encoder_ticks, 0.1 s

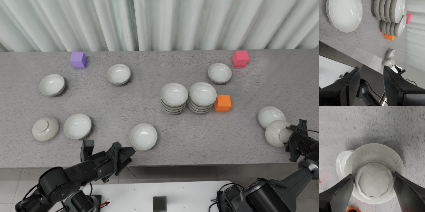R joints -60 76 -59 28 57 30, 223 -520 95, 49 -18 -85, -84 17 -52, 57. L joints -46 44 -56 -13 52 -92, 140 94 218, 44 -68 -58, 48 -37 80, 33. Camera 0 5 850, 44 -2 -90, -3 -100 0
1369,2916,1374,2364,2693,2394,57,1525,2549,1408,1904,2638,1005,33

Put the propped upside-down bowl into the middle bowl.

1448,2880,1314,2423,2745,2417,16,1659,2594,1409,1563,2682,1002,32
